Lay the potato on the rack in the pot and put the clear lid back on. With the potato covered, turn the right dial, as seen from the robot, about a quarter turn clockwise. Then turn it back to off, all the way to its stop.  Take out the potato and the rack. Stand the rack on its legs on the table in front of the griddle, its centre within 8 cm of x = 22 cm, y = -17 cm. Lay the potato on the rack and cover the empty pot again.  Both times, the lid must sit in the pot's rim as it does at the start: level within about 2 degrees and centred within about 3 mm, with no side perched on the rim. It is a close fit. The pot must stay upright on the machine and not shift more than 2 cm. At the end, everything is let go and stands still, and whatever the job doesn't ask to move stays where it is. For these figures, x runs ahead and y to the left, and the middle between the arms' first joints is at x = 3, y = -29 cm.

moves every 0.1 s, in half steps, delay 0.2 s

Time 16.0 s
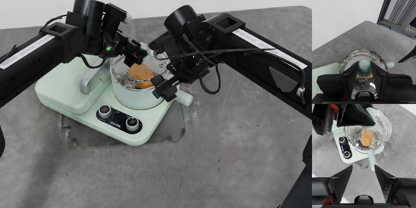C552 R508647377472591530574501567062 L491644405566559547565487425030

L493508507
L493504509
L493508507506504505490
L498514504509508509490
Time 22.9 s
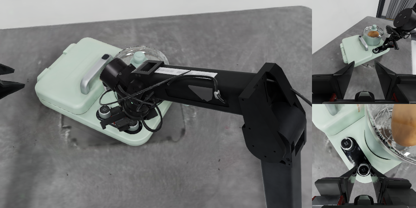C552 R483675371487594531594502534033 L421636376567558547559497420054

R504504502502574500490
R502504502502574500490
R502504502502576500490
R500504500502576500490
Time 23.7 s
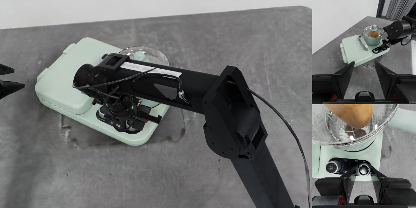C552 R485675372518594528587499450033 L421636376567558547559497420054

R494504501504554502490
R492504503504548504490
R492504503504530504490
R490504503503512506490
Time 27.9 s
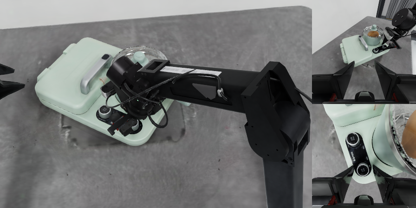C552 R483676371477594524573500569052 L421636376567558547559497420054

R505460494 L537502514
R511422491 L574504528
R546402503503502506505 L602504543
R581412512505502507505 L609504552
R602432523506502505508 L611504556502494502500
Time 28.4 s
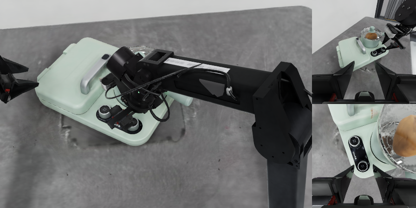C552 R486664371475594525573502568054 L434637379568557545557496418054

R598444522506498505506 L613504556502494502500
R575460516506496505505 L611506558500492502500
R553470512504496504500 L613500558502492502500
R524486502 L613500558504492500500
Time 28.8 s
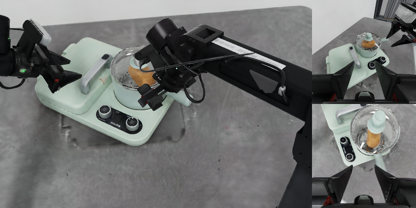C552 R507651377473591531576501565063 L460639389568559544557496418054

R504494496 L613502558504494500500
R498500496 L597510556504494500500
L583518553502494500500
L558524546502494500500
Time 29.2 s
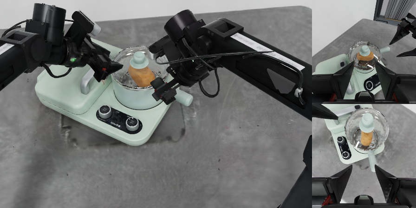C552 R508650377472591530575501566063 L479641396567559545557497418054

L542528541504494500500
L529524535504496502500
L527520533504496500500
L516510524
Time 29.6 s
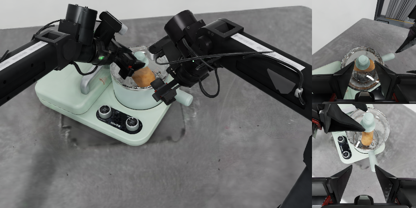C552 R508650377472591530574501567063 L489647402566560545558496419054

L504502517
L499496512506498501500
L499496512506498501500
L499498512504496500460
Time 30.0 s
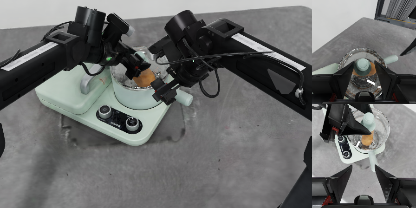C552 R508650377471591530574501567063 L491648404567559545558496419054

L499498510504496502460
L499500508504498502460
L502500504502500500470
L500500504502500500470
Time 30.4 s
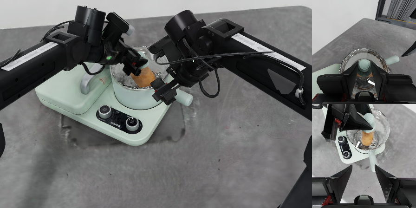C552 R508650377471591530574501567063 L491648404566559546559497420030

L500500504502500500470
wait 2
L498464502
L496430502
L452428481
L410444458
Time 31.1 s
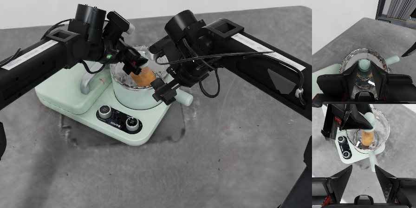C552 R508650377471591530574501567063 L490645405565561546560498420030

L377472443
L376480439
R479486530506506503500 L382480435500506496490
R458474560509510507500 L386478434503508494490
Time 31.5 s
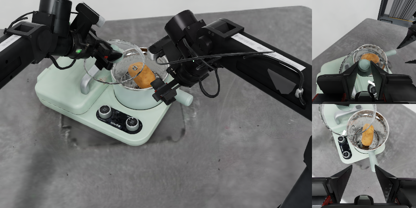C552 R508650377471591530574501567063 L468639398563561548562498422030

R445478581511512507500 L394478437503508494490
R445490583508514505500 L402480440501508494490
R457498566504512502500 L431482449501508494490
R469502549502510500500 L454486455501508494490
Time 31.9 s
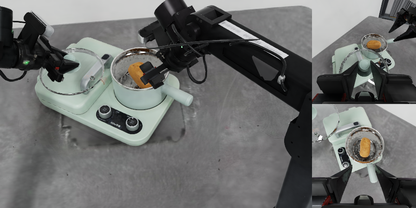C552 R498646392469587537578502562063 L442637388562561549563499422030

R485502525502506498500 L487486469501510492490
R497504508 L506484481501508492490
L516484486501508492490
L515484488501506492490
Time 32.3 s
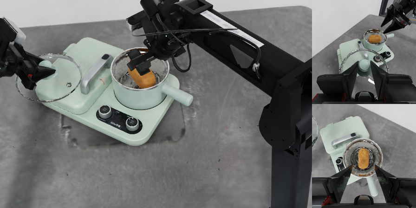C552 R495646396469587539580501560063 L437637385563561549562499421030

L513484487499506492490
L513484487499506490490
L511486489501504492490
L505490494
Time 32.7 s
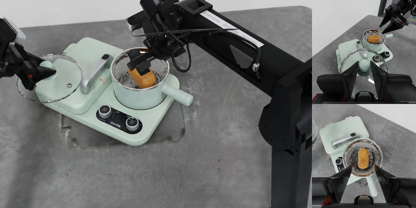C552 R495646396470587539580501560063 L438636384565560547560497420030

L502496498
hold
hold
hold
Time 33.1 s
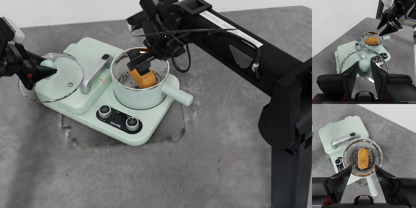C552 R495646396470587539580500559063 L439635383566558547559497420030

R484528520492502497500
R470554539487506493500
R472576535485506490500
R484576520489504491500
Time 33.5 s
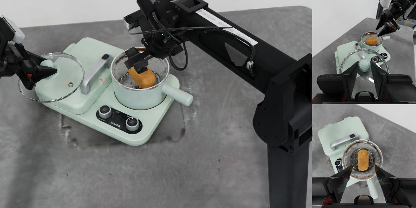C552 R492650401472589537581501558063 L439635383567558547559497420030

R491558513494502495500
R493548513
R495528508500500500460
R498512504500500502460
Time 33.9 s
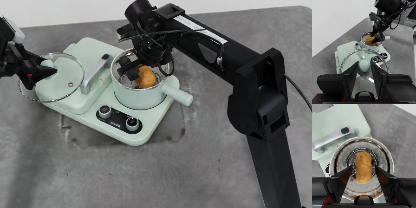C552 R489664404477592532582501557056 L439635383567558547559497420030

R500502502500500502460
R498502500500500502461
R498500500500500500461
R500500500500500500461
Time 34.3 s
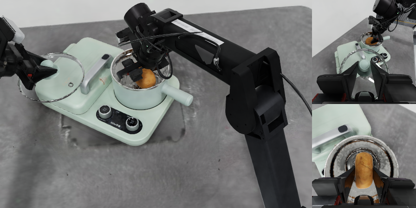C552 R489665404477592532582501557040 L439635383567558547559497420030

R500470500
R500438500
R506416483
R514418465
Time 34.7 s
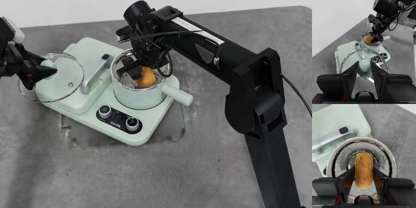C552 R489659405476591533582501557040 L439635383567558547559497420030

R524432426496494498490
R529442398500488500490
R521470379502476502490
R507490378506468505490
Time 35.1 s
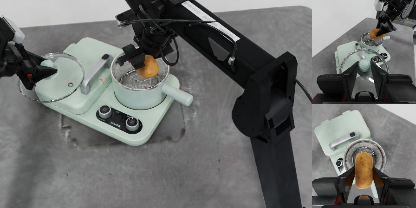C552 R493645392476592531581501559040 L439635383567558547559497420030

R496518381506464505490
R490532386504464504490
R484556398504468502490
R481572408502472502490
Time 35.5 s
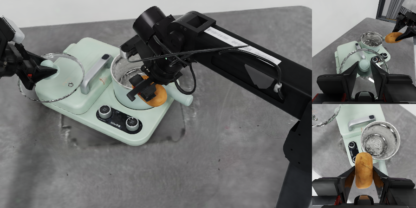C552 R494648368469591526567501574040 L439635383567558547559497420030

R479580415502476502490
R478578419502476502490
R479578429502480502490
R480578438504482502490
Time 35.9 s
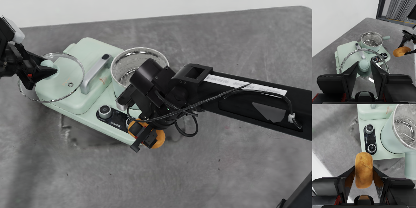C552 R492665350467592519553501585040 L439635383567558547559497420030

R484572464504490504490
R487566487504496504490
R492550503
R494538503
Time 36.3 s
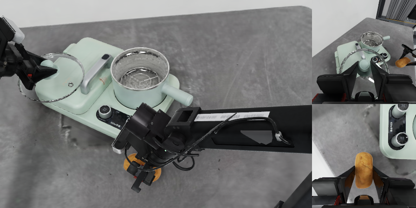C552 R490681340465592516545502589040 L439635383567558547559497420030

R493518505
R495506506
R498498504502500502531
R500500502502500500531
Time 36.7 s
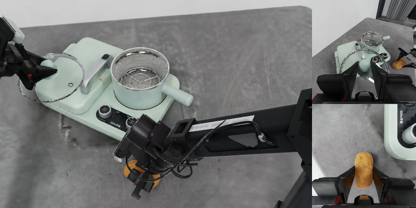C552 R489686340464592517545502589040 L439635383567558547559497420030

R500500502502500500526
R500498502502500500507
hold
hold
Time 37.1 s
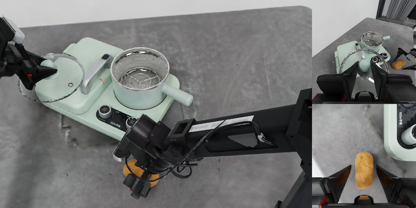C552 R489686340464592517545501589070 L439635383567558547559497420030

hold
R502456500
R504412498
R503384524498504500492
R509388547496508496492
R510404575495510493481
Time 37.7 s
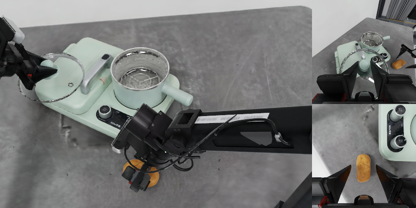C552 R488672343462591519546501589067 L439635383567558547559497420030

R507418589495510491485
R507436603493512491481
R507442607493510493487
R512464616494508495485
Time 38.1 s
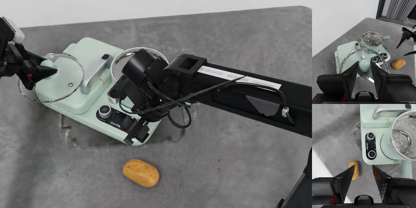C552 R488653362467592522555500584043 L439635383567558547559497420030

R516480620496506498491
R518498616496504500490
R517504610496502500493
R511506584496500500494
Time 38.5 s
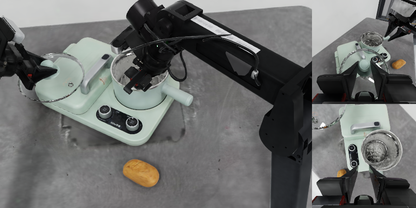C552 R491647387469592524561499579027 L439635383567558547559497420030

R508508559
R503506524
R498508502
R495506493
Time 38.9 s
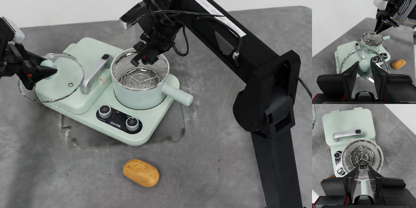C552 R494648401471592525563499578021 L439635383567558547559497420030

R494504495
R494504495
R494506495
R496506496
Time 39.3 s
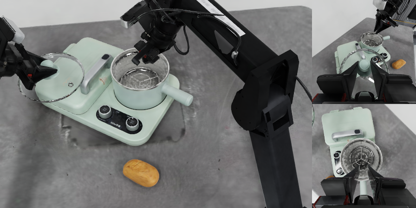C552 R494647401470592524562500578021 L439635383567558547559497420030

hold
hold
hold
hold
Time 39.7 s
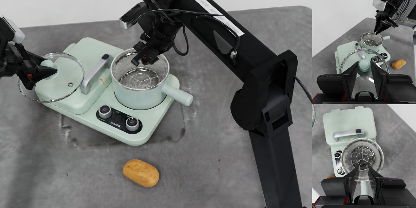C552 R493649401470593522561501579021 L439635383567558547559497420030

R483532510496500498500
R466562521494500495500
R457586524493500491500
R461586526495502491500
R478570520499502494500
R493558513500502496500
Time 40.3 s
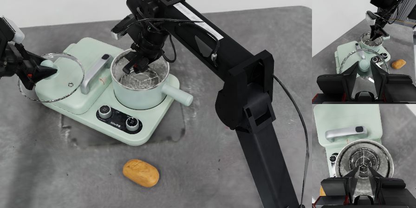C552 R486663404473595517560502580021 L439635383567558547559497420030

R499540510
R501530508
R504522504
R508522501498504496500
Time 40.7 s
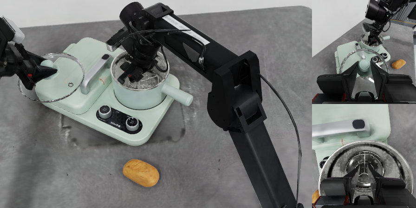C552 R484670405473595518560502580021 L439635383567558547559497420030

R506506505
R503500506
R503498506502502498479
R504500504502502498479
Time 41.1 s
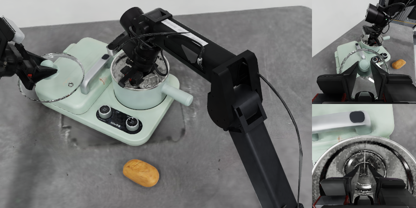C552 R485673405475595517560502580015 L439635383567558547559497420030

R502500502500502498492
hold
hold
hold
